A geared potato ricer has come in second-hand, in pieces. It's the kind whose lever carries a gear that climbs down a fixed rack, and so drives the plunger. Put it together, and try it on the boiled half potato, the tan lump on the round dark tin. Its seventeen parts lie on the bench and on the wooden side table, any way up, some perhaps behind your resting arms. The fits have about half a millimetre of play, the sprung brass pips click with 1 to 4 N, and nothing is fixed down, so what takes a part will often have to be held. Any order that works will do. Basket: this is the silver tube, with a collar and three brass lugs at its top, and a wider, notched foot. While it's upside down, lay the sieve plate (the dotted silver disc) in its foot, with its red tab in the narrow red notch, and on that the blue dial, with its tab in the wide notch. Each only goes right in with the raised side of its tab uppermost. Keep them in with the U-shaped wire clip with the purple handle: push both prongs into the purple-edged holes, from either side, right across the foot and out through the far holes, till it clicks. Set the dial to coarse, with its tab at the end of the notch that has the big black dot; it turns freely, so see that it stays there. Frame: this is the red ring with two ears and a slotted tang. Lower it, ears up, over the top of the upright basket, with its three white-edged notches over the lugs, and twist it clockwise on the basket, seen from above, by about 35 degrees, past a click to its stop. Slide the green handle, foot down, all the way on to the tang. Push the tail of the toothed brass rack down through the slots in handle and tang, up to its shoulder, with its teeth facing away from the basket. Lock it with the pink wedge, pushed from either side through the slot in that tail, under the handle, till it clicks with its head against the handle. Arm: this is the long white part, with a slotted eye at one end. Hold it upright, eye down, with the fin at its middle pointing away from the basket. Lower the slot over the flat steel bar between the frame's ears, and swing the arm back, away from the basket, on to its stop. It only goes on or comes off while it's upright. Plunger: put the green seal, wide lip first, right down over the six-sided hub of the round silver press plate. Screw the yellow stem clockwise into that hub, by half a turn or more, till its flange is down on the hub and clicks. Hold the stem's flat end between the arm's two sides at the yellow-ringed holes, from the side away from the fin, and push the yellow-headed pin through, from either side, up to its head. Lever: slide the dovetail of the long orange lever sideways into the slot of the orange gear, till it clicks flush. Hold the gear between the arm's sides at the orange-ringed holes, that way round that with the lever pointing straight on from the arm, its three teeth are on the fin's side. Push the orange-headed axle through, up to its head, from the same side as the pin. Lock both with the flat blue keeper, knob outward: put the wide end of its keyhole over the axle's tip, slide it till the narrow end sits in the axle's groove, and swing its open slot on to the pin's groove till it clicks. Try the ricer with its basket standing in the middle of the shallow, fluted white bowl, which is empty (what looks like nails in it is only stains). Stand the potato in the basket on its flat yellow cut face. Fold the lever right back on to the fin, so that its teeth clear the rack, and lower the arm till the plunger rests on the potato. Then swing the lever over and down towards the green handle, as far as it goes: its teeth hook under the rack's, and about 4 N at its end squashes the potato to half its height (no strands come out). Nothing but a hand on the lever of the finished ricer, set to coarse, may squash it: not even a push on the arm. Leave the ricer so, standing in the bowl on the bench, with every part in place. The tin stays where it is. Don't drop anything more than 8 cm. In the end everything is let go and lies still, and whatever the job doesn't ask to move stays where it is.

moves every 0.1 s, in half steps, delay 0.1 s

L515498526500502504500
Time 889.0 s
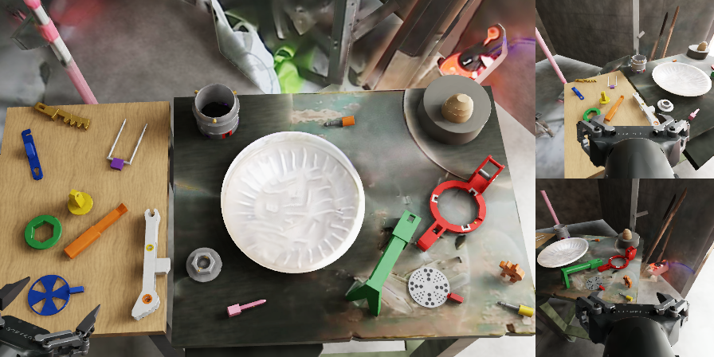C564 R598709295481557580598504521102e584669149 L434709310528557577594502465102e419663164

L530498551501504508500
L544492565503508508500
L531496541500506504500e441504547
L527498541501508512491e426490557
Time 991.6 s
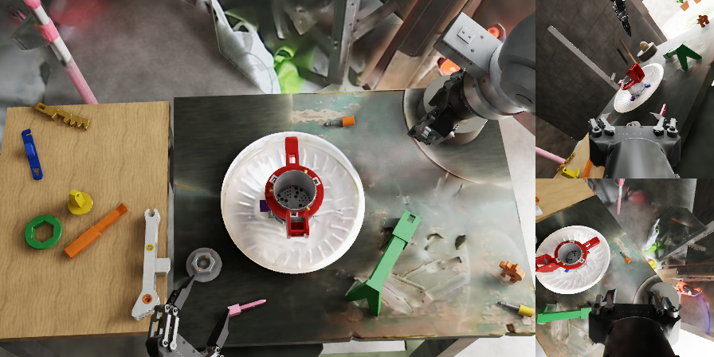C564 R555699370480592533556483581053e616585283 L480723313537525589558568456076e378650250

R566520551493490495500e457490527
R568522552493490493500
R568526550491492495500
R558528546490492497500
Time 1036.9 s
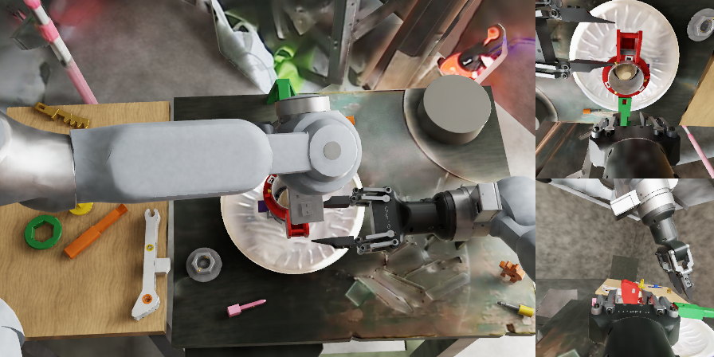C564 R517717336400499493494489599048e617674268 L504717368494587549401500486038e425627310

L444480517494482497500
R497504494 L429474526493476495500
R499506494 L431478526493478495500
R499506494 L431482526495480495500e468468484
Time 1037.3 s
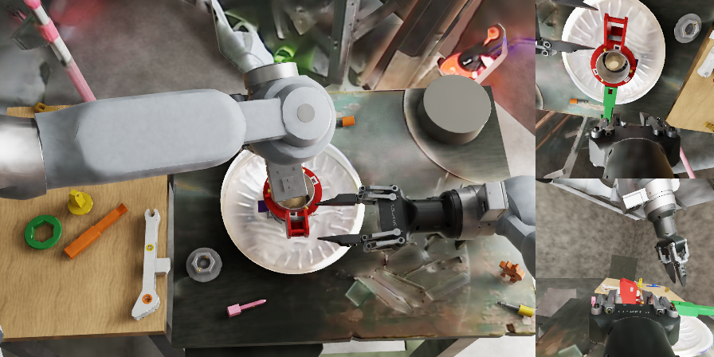C564 R516717336400498494494489599048e617675267 L492714371490590542404502473038e420621308

R500506496 L427486527496480496500e470464483
R500506496 L450488520498486498500
R500506496 L452494520498488498495
R500504496 L440496519496486498495
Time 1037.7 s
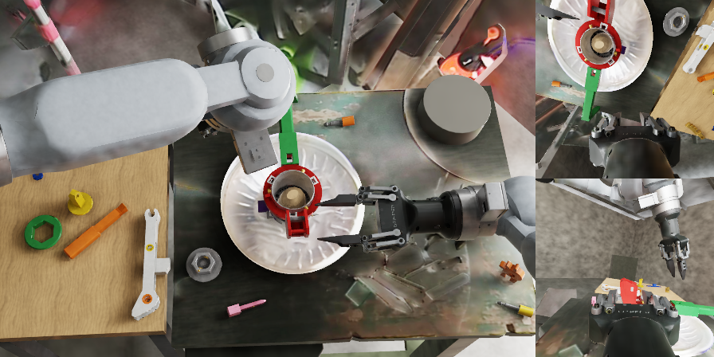C564 R516717336400498494494489599048e617676266 L481712374488592538407503463037e414617305

R500504496e497510490 L423494527496482498500e474480483
R500504496e497510490 L452492520498488498500e487476489
L450496520500488498500
R498502498 L440502519498486498500
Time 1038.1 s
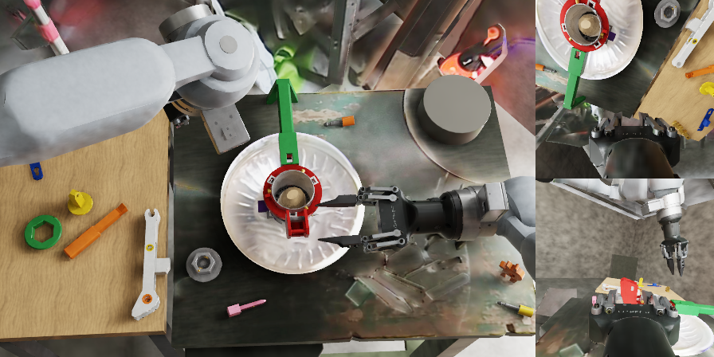C564 R517717336400499494494489599048e617677266 L471712377486593535411504454034e411615302

R498502498 L420502525496482498500
L450502518496488498500
L448504518498488498500e493486493
L442508519498486498500e491486493
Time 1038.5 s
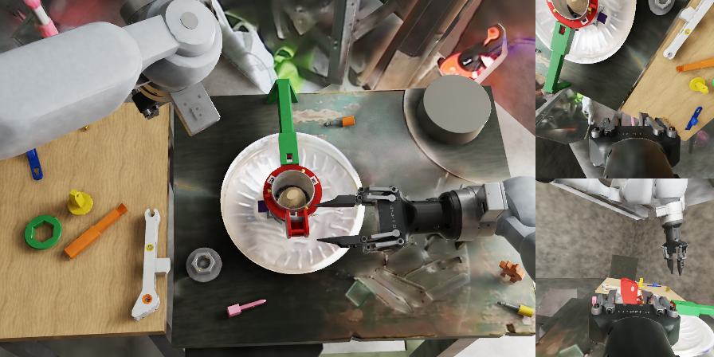C564 R516717336400499494494489599048e616677266 L459713380484594530416503446034e407614300

L420506525496484500500
L448502518498490500500
L448506518498488500500
L442514519496486498500
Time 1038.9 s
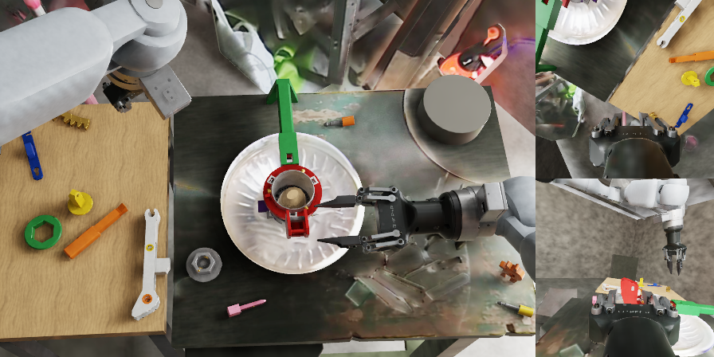C564 R516717336400499493494489599048e616677266 L448714384481594527421502438034e406614299

L424516523496482500500
L446510516498486500500
Re499508492 L449512514498486500500
Re499508492 L440518517498484500500e504500504
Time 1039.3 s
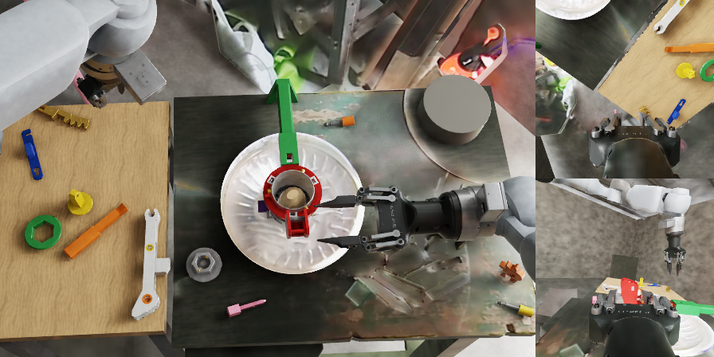C564 R516718335400499493493489599048e616677266 L437716387479595523428501431034e406615299

L428522520496482500500e509504507
L450512518498488500500
L452516518498486500500
L446526516496482500500
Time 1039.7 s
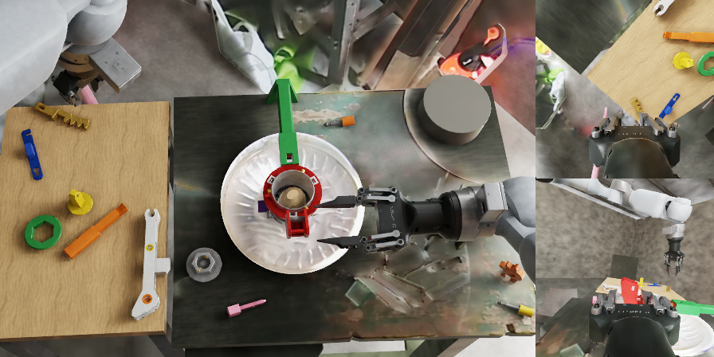C564 R516717336400499493494489599048e616678265 L426720390477596518436499424034e407616300

L438526519496480500500
L449516516498486500500
L461516513498486502500
L471518511498486502500
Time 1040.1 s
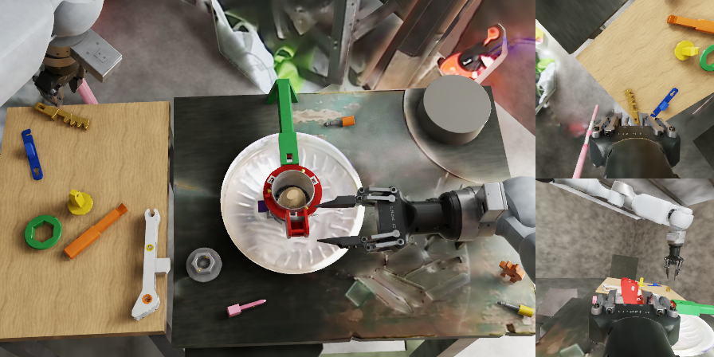C564 R516717336400499493494489599048e616678265 L416725393475596513445497417034e410620302

L475518509498488500500
L475512509500490500500
L479510507500492502500
L489508505500494500500
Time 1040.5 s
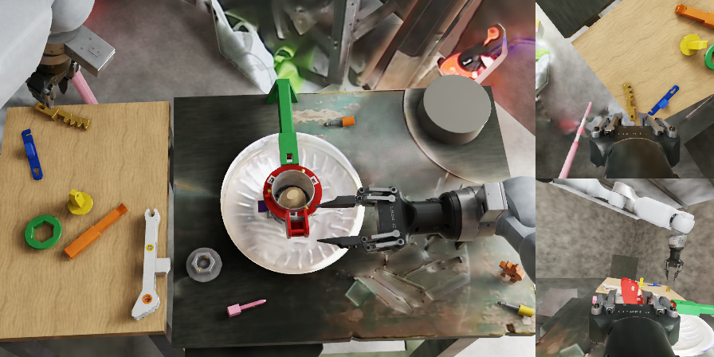C564 R516717336400499493494489599048e616678265 L412728394473596511451496413034e413623304

L489508505500494500500
L486506504498494500500e515500508
L490506503498494500500e517498510
L487502508
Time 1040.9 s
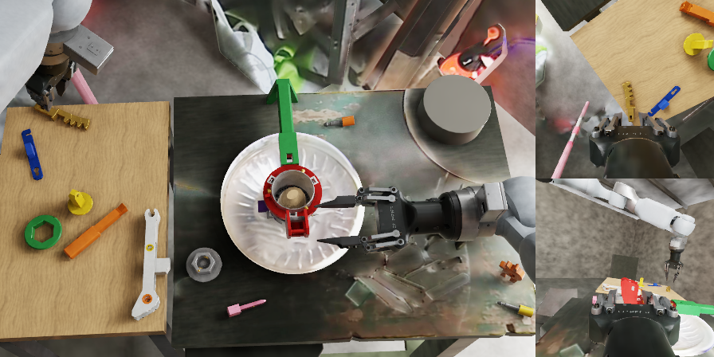C564 R516717336400499493494489599048e616678265 L410730394473596508454494411034e416624306

L489500507
L494502503
hold
hold
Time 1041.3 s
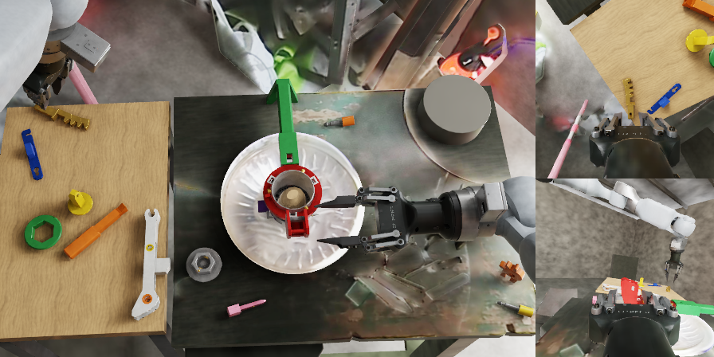C564 R516717336400499493494489599048e616678265 L409730395472596508455495411034e417624306

hold
L494516501500496500500
L490528501
L492526499502496502500
L492518501
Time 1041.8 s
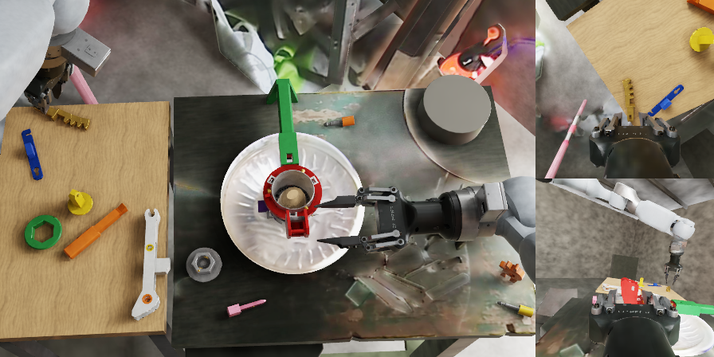C564 R516717336400499493494489599048e616678265 L408734395472596508457495410034e418626307

L494516501
L492516501
L496508502
L498508502
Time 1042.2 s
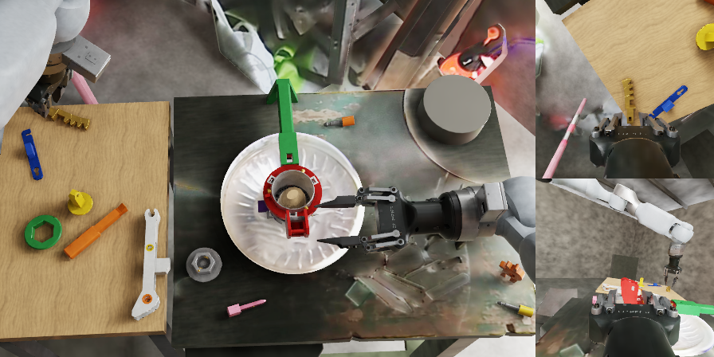C564 R516717336400499493494489599048e616678265 L407737395472596509457496410034e419628307

L496508502
L496512500
L496508500
L498508500
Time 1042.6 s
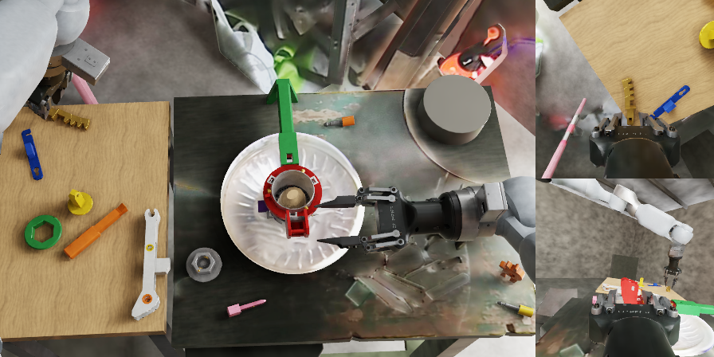C564 R516717336400499493494489599048e616678265 L406739395472596509457495410034e419629307

L500506502
L500504502
hold
L500500500500500500467
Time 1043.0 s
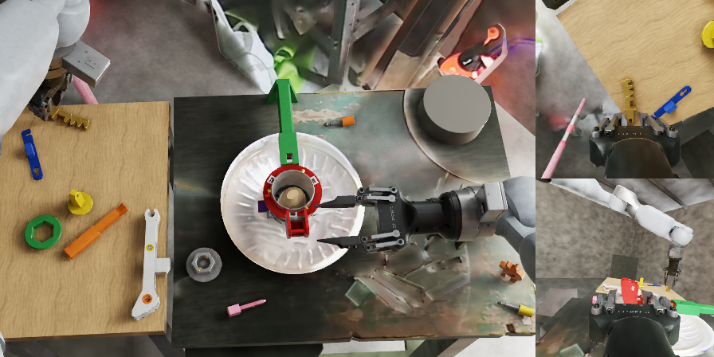C564 R516717336400499493494489599048e616678265 L406739395471595509457495410034e420630307

L500500500500500498467
L500500500500500498477
L500500500500498500487
L500500500500498500487
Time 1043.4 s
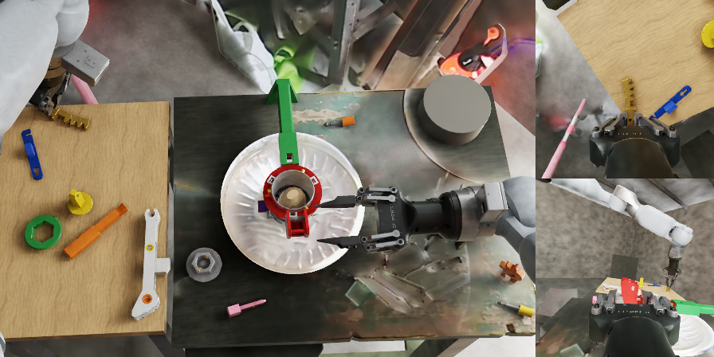C564 R516717336400499493494489599048e616678265 L406739395472596509457496410014e420630307

L500500500500500500487
hold
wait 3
R524470499488510503495 L500476500
R548442498475518507495 L500454500
